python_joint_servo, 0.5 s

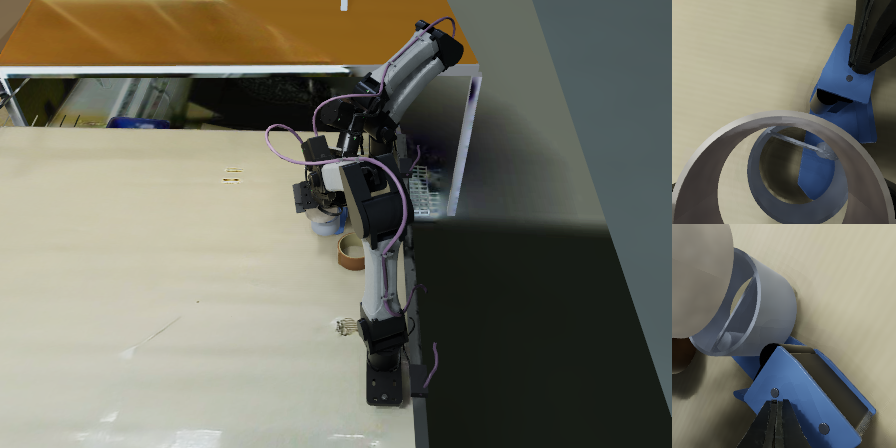R joints 39 36 10 -27 -20 25, 114 -161 67, 23 63 -74, 42 -75 -51, 0. L joints -67 97 59 -17 6 9, 151 -63 105, 13 -56 -82, -97 -22 0, 80. Camera 64 978 1099, 3 -70 -72, -100 -4 0
right.servo_j([0.677, 0.626, 0.183, -0.467, -0.356, 0.437])
right.gripper.move(0.000)
left.servo_j([-1.166, 1.701, 1.036, -0.305, 0.104, 0.150])
left.gripper.move(0.080)

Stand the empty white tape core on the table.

right.servo_j([0.674, 0.624, 0.176, -0.489, -0.329, 0.436])
left.servo_j([-0.989, 1.389, 0.657, -0.257, -0.002, -0.002])
left.gripper.move(0.073)
